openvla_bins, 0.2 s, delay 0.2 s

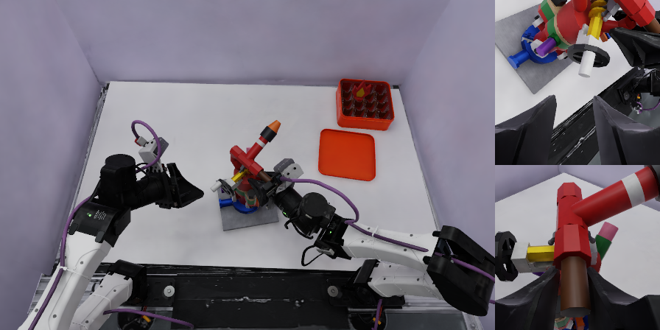R 23 31 852, -66 -65 37, 75 -56 35, 23. L -130 63 809, 72 -25 65, 67 -2 -74, 36. Camera 965, 0 -51 -86

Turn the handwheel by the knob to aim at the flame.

128 128 128 128 128 128 0 131 128 132 139 129 131 105
